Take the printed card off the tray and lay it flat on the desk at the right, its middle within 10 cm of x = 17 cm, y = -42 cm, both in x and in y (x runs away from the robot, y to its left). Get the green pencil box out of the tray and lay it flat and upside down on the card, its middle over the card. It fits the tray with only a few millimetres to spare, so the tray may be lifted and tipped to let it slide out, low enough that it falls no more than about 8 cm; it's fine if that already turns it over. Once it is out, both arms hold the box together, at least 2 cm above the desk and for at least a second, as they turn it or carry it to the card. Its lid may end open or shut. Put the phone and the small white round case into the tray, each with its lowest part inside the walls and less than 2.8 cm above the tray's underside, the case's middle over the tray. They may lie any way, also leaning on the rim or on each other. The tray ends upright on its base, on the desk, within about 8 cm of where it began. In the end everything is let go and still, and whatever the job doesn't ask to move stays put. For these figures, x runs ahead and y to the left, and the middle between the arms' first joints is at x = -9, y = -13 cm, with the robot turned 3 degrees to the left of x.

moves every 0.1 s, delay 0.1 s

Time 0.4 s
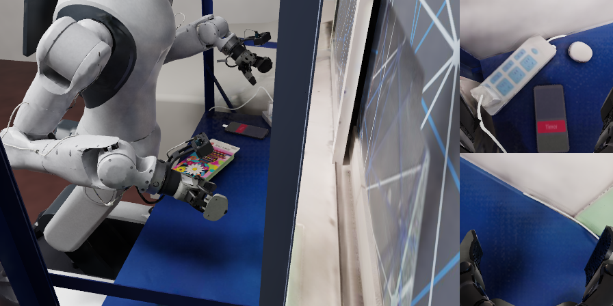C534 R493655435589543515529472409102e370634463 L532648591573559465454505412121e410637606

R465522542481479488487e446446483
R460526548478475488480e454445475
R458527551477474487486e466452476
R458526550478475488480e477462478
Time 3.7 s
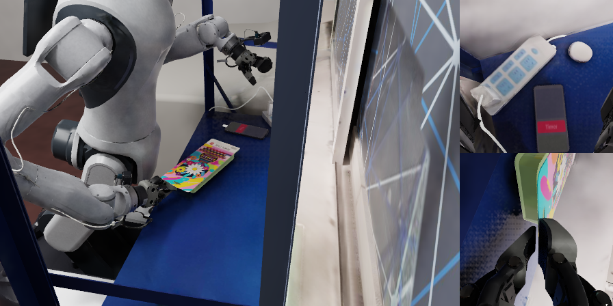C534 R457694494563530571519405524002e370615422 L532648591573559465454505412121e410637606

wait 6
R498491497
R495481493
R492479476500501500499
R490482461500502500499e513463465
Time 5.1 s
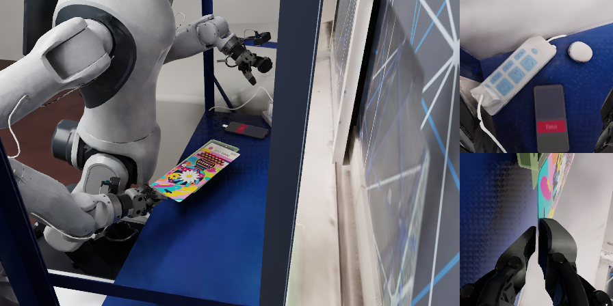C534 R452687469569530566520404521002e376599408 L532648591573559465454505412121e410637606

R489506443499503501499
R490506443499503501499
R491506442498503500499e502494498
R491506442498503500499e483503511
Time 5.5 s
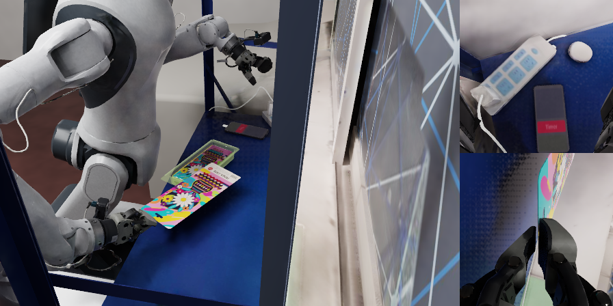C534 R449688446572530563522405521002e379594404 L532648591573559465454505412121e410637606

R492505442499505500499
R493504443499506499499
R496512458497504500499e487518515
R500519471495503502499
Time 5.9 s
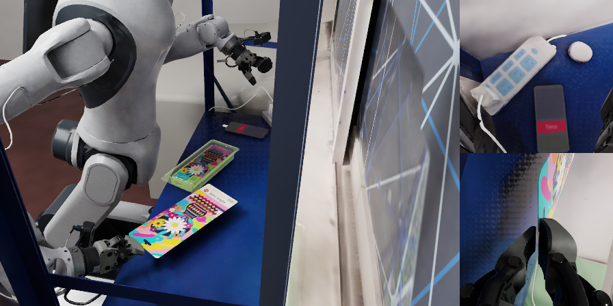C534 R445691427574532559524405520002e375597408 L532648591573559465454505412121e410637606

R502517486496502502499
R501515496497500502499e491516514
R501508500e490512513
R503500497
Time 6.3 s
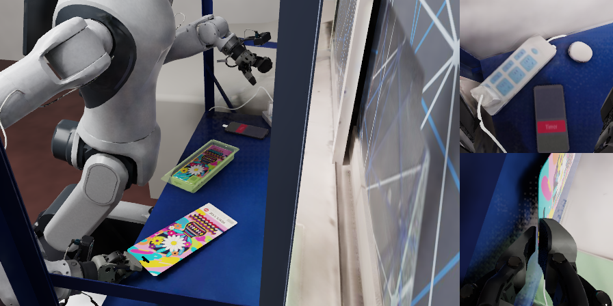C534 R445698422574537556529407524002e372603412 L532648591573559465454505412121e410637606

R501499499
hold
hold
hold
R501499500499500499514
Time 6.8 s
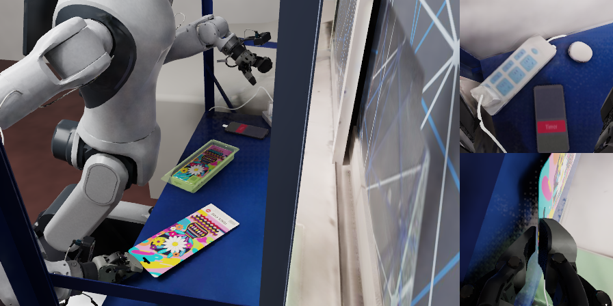C534 R445698421574537556528407524002e371604414 L532648591573559465454505412121e410637606

R501499500499500500509
R500499500500500500506
hold
hold
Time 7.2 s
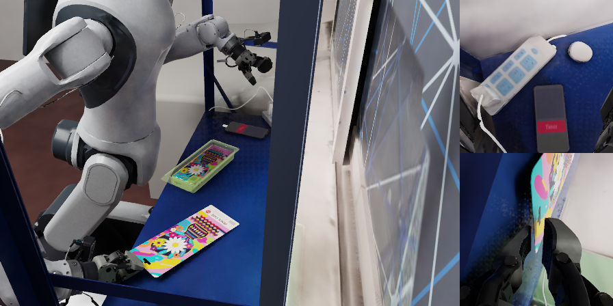C534 R445698421574537555528407525011e371604414 L532648591573559465454505412121e410637606

hold
R494499495
R488498491
R486484491500500501507e487489507
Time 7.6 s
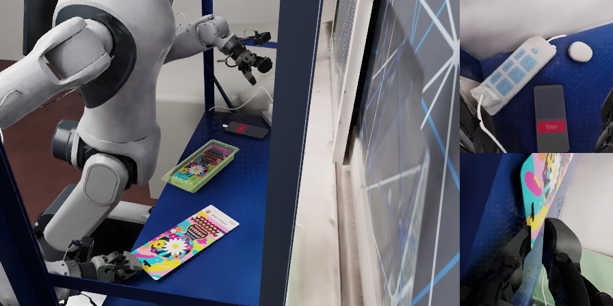C534 R443697420575537556527407524011e370602414 L532648591573559465454505412121e410637606

R488469493500500501507e479477509
R498469520501498499507
R505479547502494499500
R510486562503491498500
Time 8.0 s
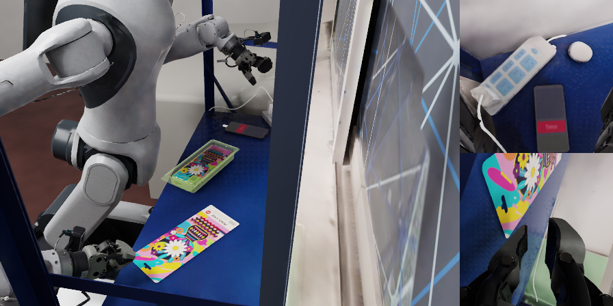C534 R442687427572536559526407525019e364598418 L532648591573559465454505412121e410637606

R512491564503491498500e484510522
R512493565503492499500e485515524
R515492564503493497500
R515492565503492497500
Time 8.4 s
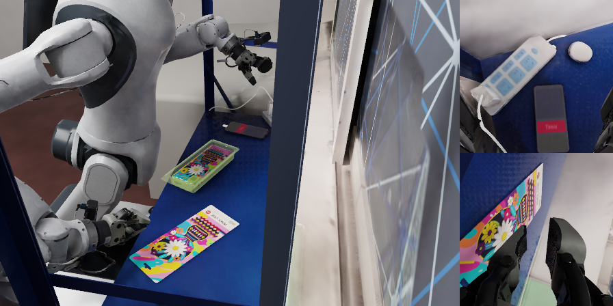C534 R447685454564534569522406526020e360600423 L532648591573559465454505412121e410637606

R515492565504491498500
R515491565504491498500
R515492565503491498500
R513493555503493498500
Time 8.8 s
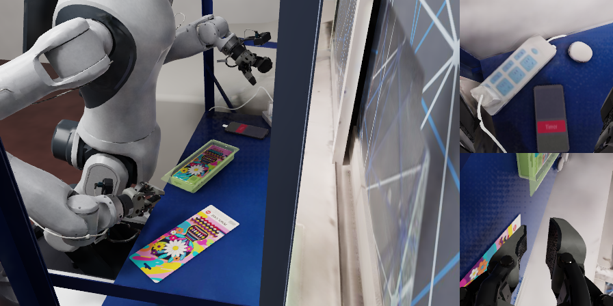C534 R451683477555531577518405525020e361606426 L532648591573559465454505412121e410637606

R511493545503495498500e512516497
R507496524502497498500e509507493
R501498508
R500500500
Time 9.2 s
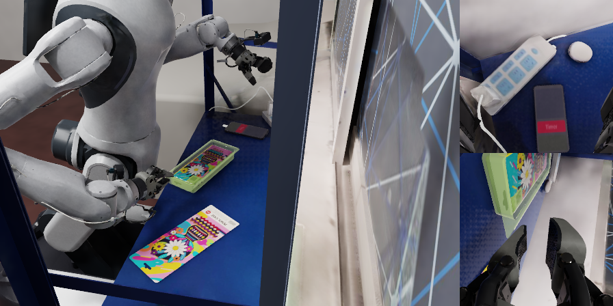C534 R455681491551527582514404523020e364611427 L532648591573559465454505412121e410637606

hold
hold
R501510503
R502520505
R506528508
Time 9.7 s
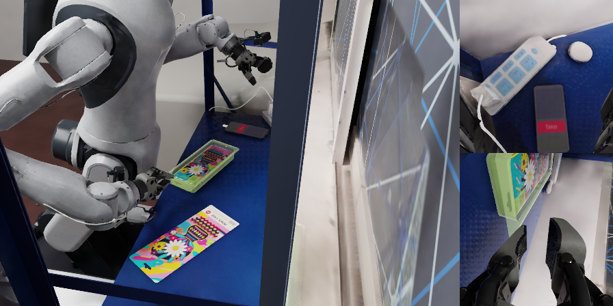C534 R455685492550527582514404523020e366614427 L532648591573559465454505412121e410637606

R508532510e517523503
R511522513e517518498
R511512515
R510505513
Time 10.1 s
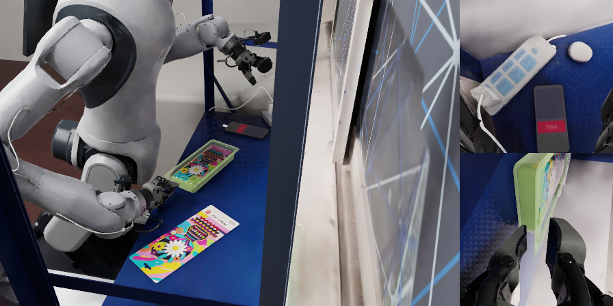C534 R457694496550527582514404523020e370621428 L532648591573559465454505412121e410637606

R508503511e510506495
R505502505500501500481e508502492
R500501501500500501481
R500501500500500501491
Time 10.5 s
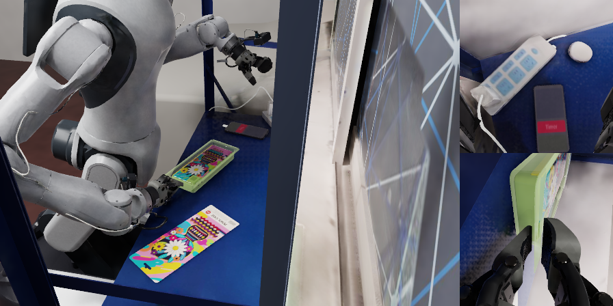C534 R460695500551527582514404523006e373624428 L532648591573559465454505412121e410637606

R500501500499500500495
R500501500499500500495
R500501499500500501495
hold
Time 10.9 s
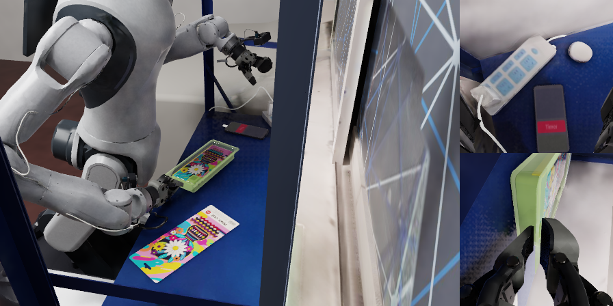C534 R460695500551527582514404523006e373623428 L532648591573559465454505412121e410637606

hold
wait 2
R500492500503500498495
R500483500506500496495
R504472497510499496496
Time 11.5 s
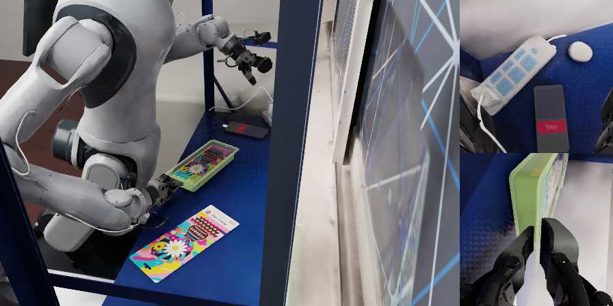C534 R460692500551522583512403519005e374623426 L532648591573559465454505412121e410637606

R507465495513499496500e512495482
R521475487512496503500e526500475
R530486481511492511500
R541491474509491513500
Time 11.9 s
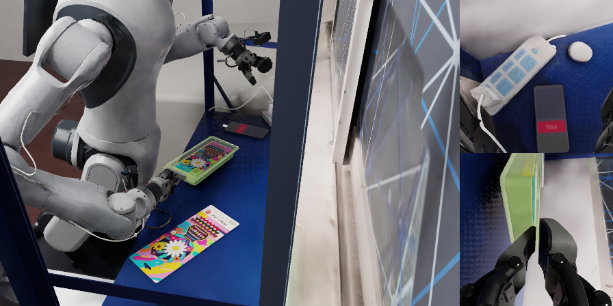C534 R466683495545511588520402502002e382623420 L532648591573559465454505412121e410637606

R544494473509490515499
R545495472509491515499
R547494472509491515499
R540495478509493518499
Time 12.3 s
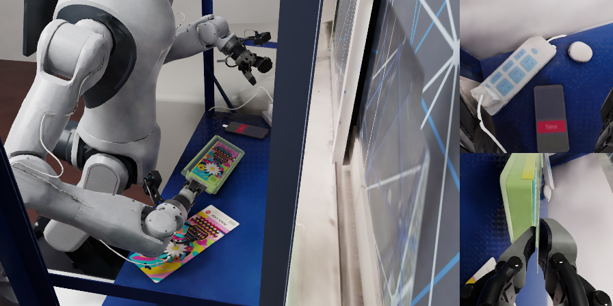C534 R481683484528509596547412495002e398629417 L532648591573559465454505412121e410637606

R536495483509496519499
R523496490509498521499
R516497495509500523499
R508498498509500524499
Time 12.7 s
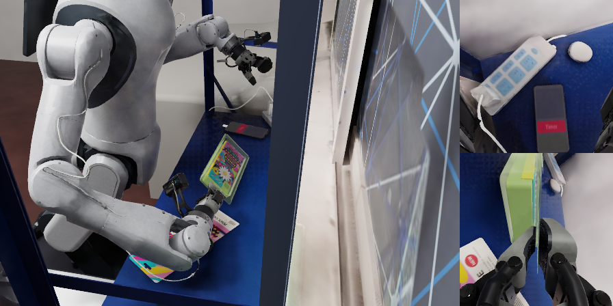C534 R490683479522506597574434487002e410632417 L532648591573559465454505412121e410637606

R506499500508500523499e512498497
R504499501508501523499e509497496
R502500500507501524499
R501500500507501524499
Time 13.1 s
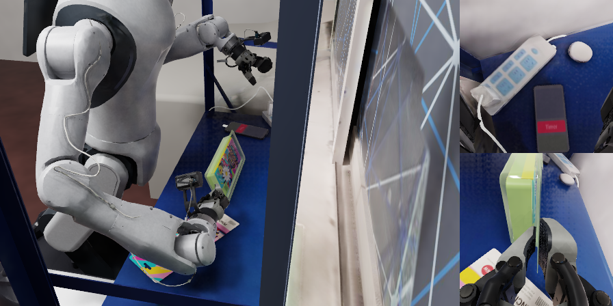C534 R490683479522503598591463481002e414632417 L532648591573559465454505412121e410637606

R502500501507501524499
R502500502507501524499
R502499502507501524499
R503498502507502524499e518483483
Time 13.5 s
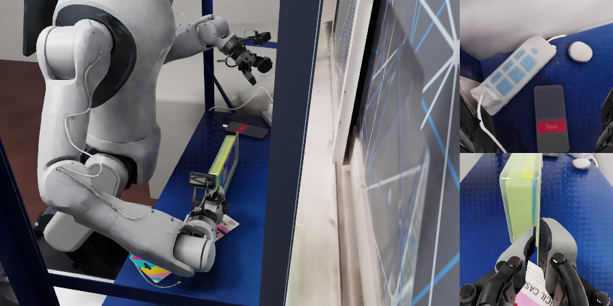C534 R490684479522503598598502478002e415631416 L532648591573559465454505412121e410637606

R502500501507501524499
R498503498505499526499
R499504497504499525499
R499503498503499521499
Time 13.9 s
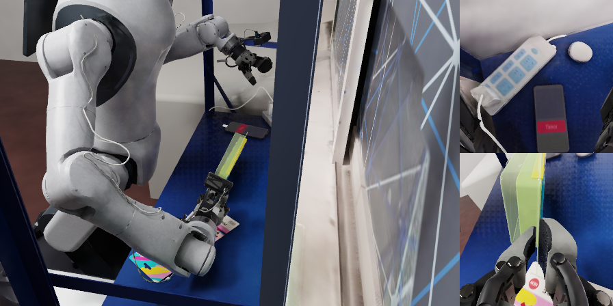C534 R491683479524500597589540478002e426622409 L532648591573559465454505412121e410637606

R499503499503498518499e548471496
R500502499501498509499
hold
R502499502
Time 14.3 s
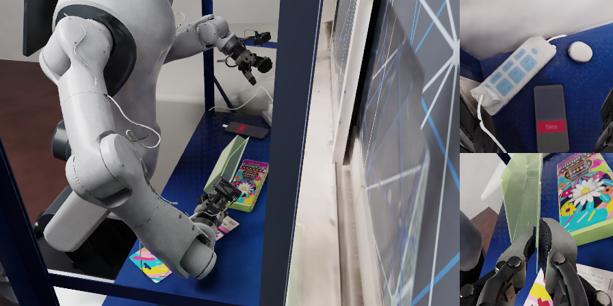C534 R490684478523501597579558481002e440613407 L532648591573559465454505412121e410637606

R501499502
R501499502
hold
hold
hold
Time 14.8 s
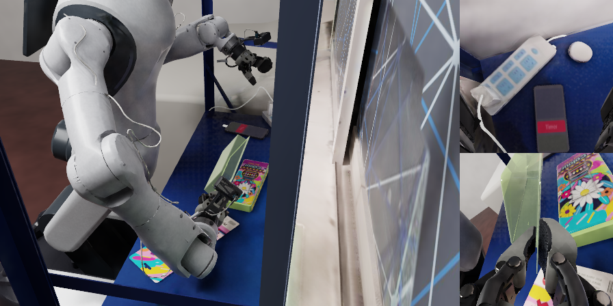C534 R491684479523501597580557481002e440613407 L532648591573559465454505412121e410637606

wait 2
R497498501497500491499
R494497501495499483499
R491494500494499474499
R489493501492499468499
R487492503492499467499
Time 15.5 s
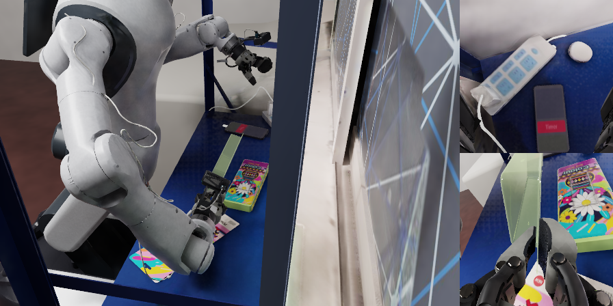C534 R488683480522502598593528478002e438612405 L532648591573559465454505412121e410637606

R487493503493499467499
R487494506493498467499
R487495508493498467499
R488496511493497467499
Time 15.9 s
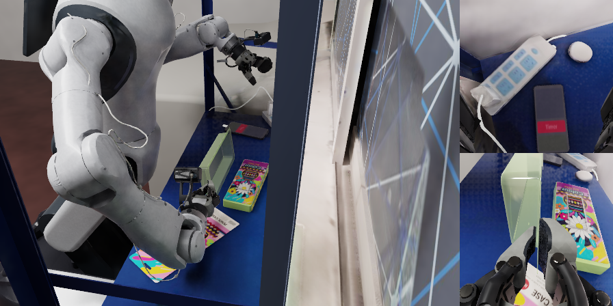C534 R483681483521503598593469481002e433610403 L532648591573559465454505412121e411637606

R488498513493497467499
R489498516494496466499e491506501 L502509493501500502495
R489499518494495467499e492508502 L505519485502499504495
R490499519494496467499 L507528476503499505490
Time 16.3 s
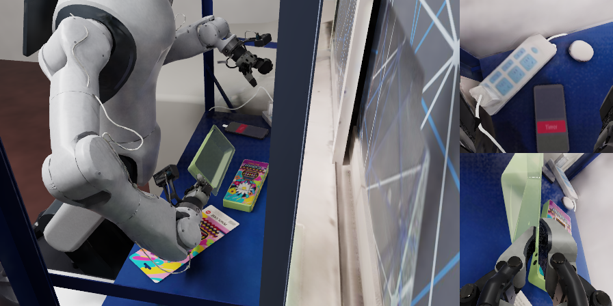C534 R479681489516504599567426492002e431611403 L533652589572561467455505411117e412638605

R490499520494496467499 L508532471504500506493
R491499517495496472499 L508533468503500507489
R492500514496497477499 L508533468503499507492
R493502512496497480499 L508534468504499506488
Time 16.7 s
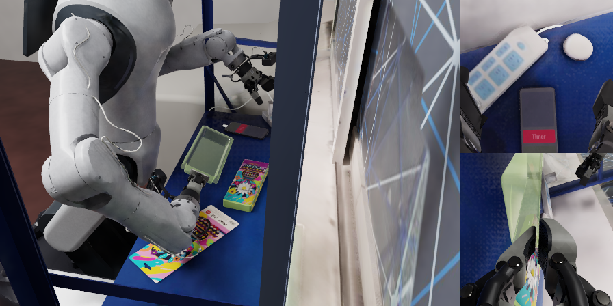C534 R476681495513506599533406501002e430613404 L536664580567569472456507411106e416640601

R493503511495497483499 L508534468504500506492
R494509510493497485499 L508534468503500507488
R495513510492497485499e493508503 L509534468503499507492
R497521506490498491499e492509503 L509533469504499507489
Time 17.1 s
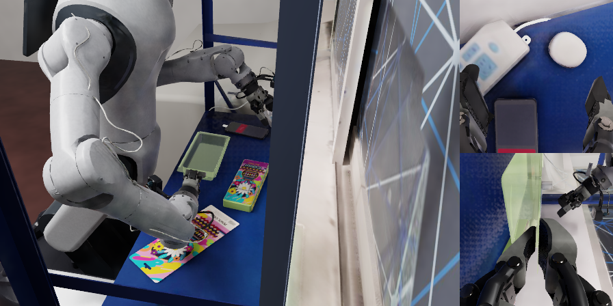C534 R474685500510513599504401513002e430614404 L540680567560577479457508410090e424643594

R499527503489500498499 L508533469504500507492
R498526501490500501499 L507528473503500505491
R498522499492500502498 L506524477502500505494
R498515498495500501497 L504513487
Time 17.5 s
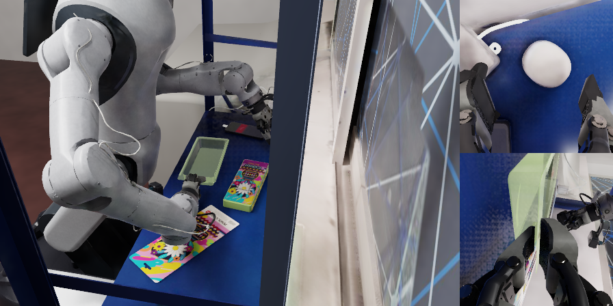C534 R474692501511524596502403524005e429616405 L542691557554582483457509410080e430645589

R498508498 L502503495
R498505498
R498505497
R498505497
R498505497
R499504498
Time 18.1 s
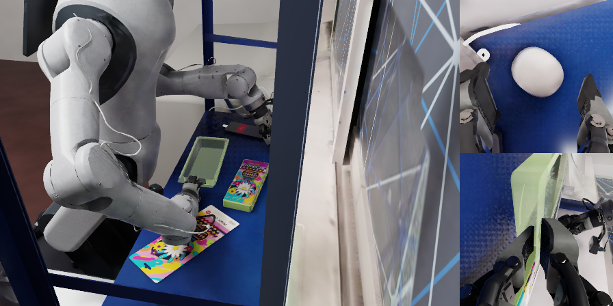C534 R474694501511526596502404526006e429616406 L543693555553583483457509410078e432645587

R499502499
hold
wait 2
R500501499500500500514 L502507501
R500500499500500500512 L503513501
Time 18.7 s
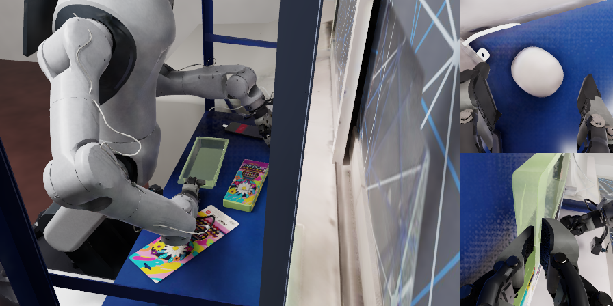C534 R474695500511527596503404527007e429616406 L543693555553583483457509410078e432645587

R499497492501500500509 L502515501
R499494485 L502515501
R500483478 L501513501
R500471475 L500510501
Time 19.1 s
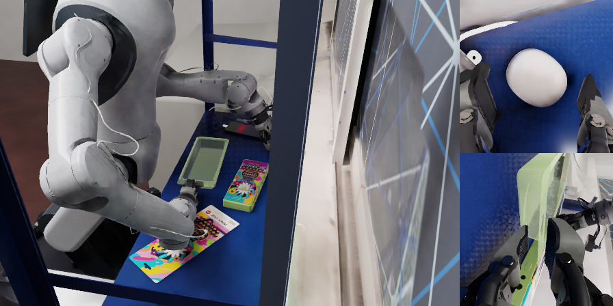C534 R472694496510527596503404527017e428614404 L543699555552583483457508410078e433645587

R506470482500504506508 L500505501501500499462
R513474490500508512508 L500501501501500499462
R515481496502509514513 L500500500500500500474
R515488496502509514510 L500500500500500500482
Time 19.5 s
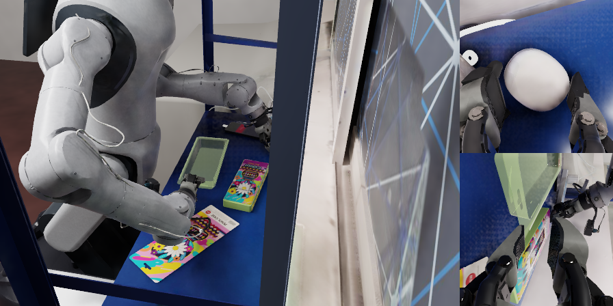C534 R474685489513529595518405527026e423606399 L544701555553583484457510410059e433645587

R516493496501509516516 L498493502500500500482
R517494496501510518511 L495487503500500500482
R522495495501514523522 L493478504
R526495495502517527517 L491473505
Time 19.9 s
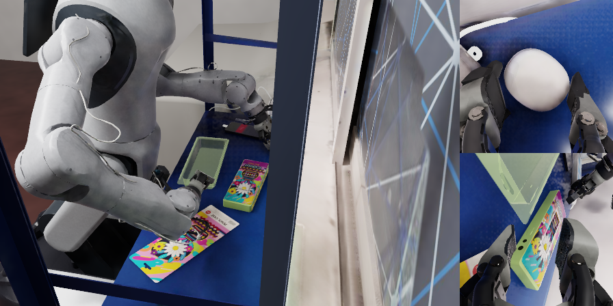C534 R481684487520535592554418520049e423604398 L542697556552584484457509410059e431645587

R528494494502518529527e497500500 L493475504
R528495494501517529518e498501500 L494481503
R527495494502517529526 L496490502
R527495495502518529518 L499496501
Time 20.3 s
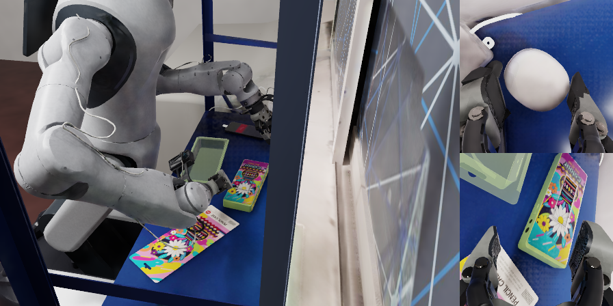C534 R490684483525545586588452500081e423604398 L539689557553583484457510410059e429645588

R529494495501518528527
R529493496502517528518
R525494497502514524520
R522495497501511519512
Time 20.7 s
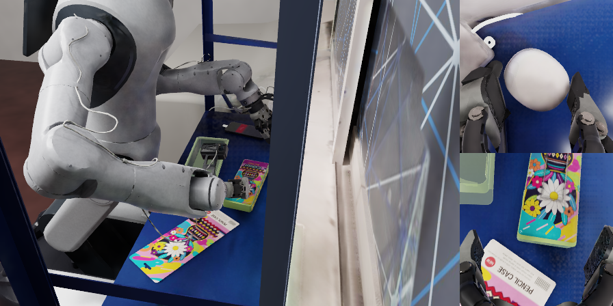C534 R498683481525554581597489478109e426604398 L539689557553583484457510410059e429645588

R514496499500506509507
R508496501
R503498502
R503497502
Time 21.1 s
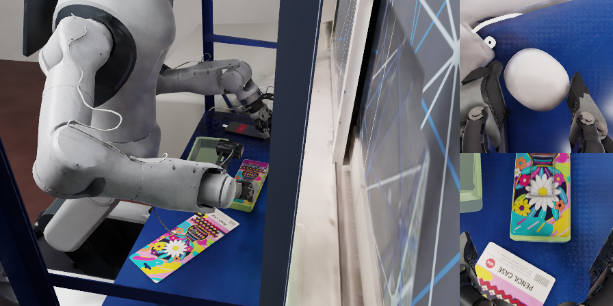C534 R502682480523557579596501471118e428604399 L539689557553583484457510410059e429645588

R503497502
R502498501
R502499501
hold
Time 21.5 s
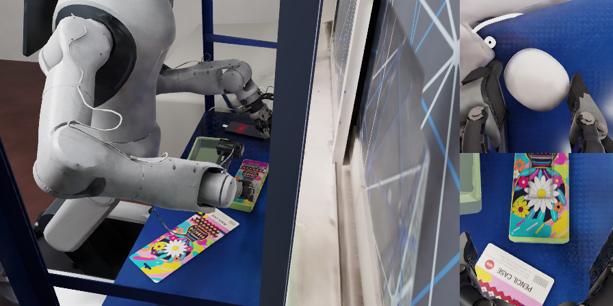C534 R503682481524557579596500471118e429604399 L539689557553583484457510410059e428645588

hold
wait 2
L486499497
L473499494500501501490
L456499490
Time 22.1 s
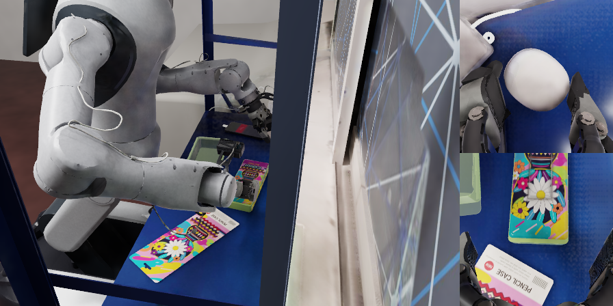C534 R503682481524557579596500471118e429604399 L534688556553583483457509410059e423644589

L447498488501502501490
L442498486500503502490
L442497486500502502490
L441497487500502502490
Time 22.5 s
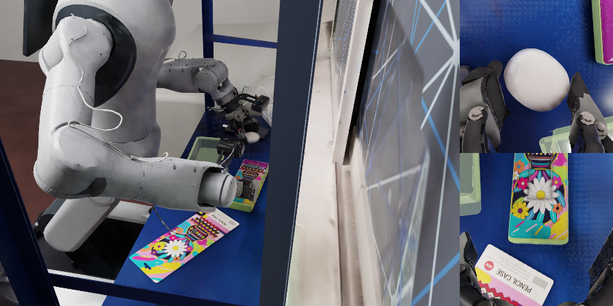C534 R503682481524557579596500471118e429604399 L515687552551584483455510411059e408638591

L441498485500503502490
L441499487501502502490
L442500486500502502490
L457514489500502502490
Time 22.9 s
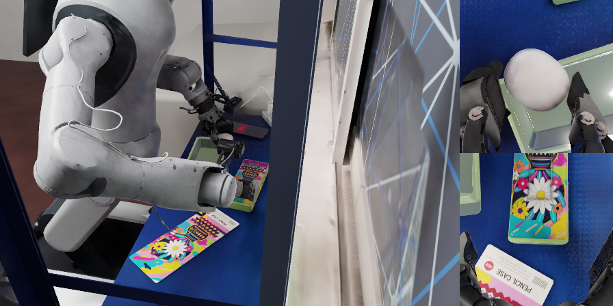C534 R503682481524557579596500471118e429604399 L492686548549585483453510413059e391627594

L472528494
L487531498
L495528500
L501519500
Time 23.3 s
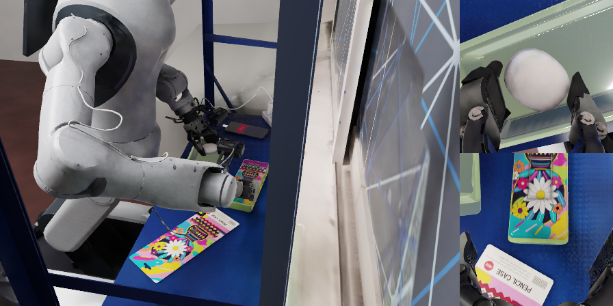C534 R503682481524557579596500471118e429604399 L482696545548586482451509413058e385621597

L501513500
L501506499
hold
hold
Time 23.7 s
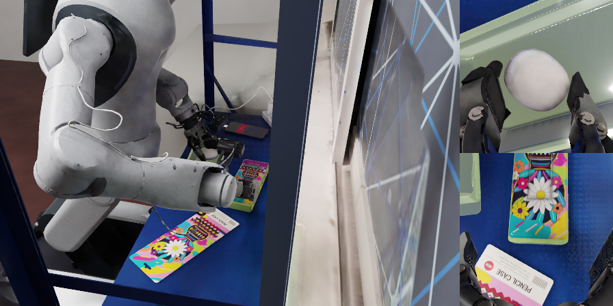C534 R503682481524557579596500471118e429604399 L482700545547586483451510413058e386622597

hold
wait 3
L500499500500500500514
L500499500500500500507
hold
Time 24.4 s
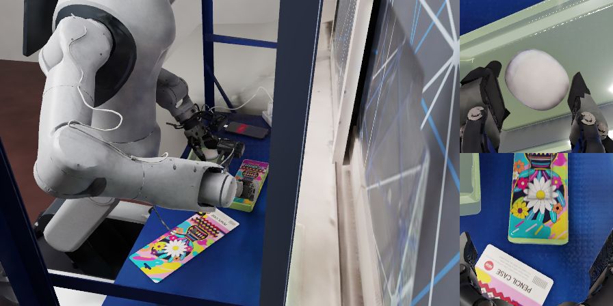C534 R503682481524557579596500471118e429604399 L482700545548586482451510413067e386622597

hold
L500489502500503500500
L501479503500505501500
L503468509500507500500
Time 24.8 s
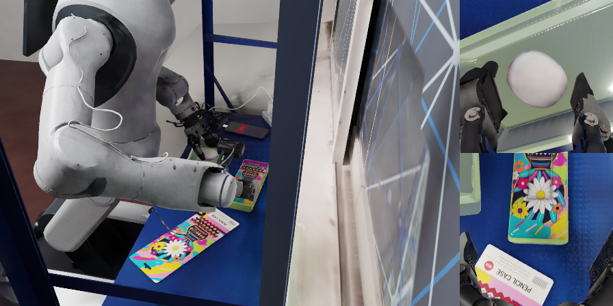C534 R503682481524557579596500471118e429604399 L482697545547586481449509415065e386622598

L505460513500508499500
L517474531499502499511
L529490547498496498511
L535499558500492498519
